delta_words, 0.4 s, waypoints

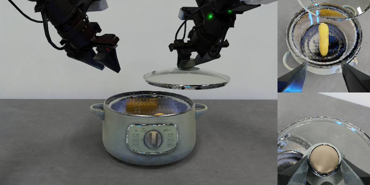R 134 104 745, -25 67 70, 94 -1 34, 46. L -68 92 598, 48 73 49, 72 -1 -69, 51. Camera 334, 0 24 97, 100 0 0

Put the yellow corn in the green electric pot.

R left 31 down 5 near 15 tipnear 1 ccw 4 close 45 L left 24 up 34 near 26 tipaway 4 tipright 4 open 1
